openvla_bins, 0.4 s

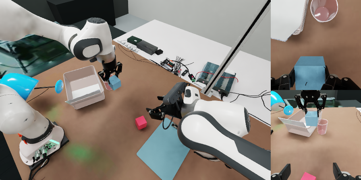R 84 67 616, -62 -6 79, 66 -58 48, 88. L -133 -59 743, 1 62 78, 77 -50 39, 57. Camera 772, 0 -63 -77

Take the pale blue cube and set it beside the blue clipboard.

128 128 128 128 128 128 254 165 148 110 128 123 123 46
